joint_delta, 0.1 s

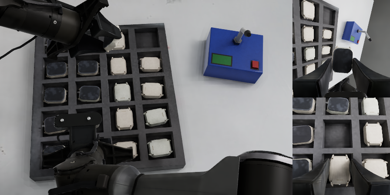R joints 62 118 -75 -38 51 98, 185 79 51, 50 3 -87, 7 -100 0, 37. L joints -9 100 -72 -54 54 -2, 351 46 198, 18 -73 -66, 18 -64 75, 38. Camera -10 0 724, 41 -5 -91, -1 -100 5

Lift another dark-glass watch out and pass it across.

R502510504494480508489 L500500500500500500489
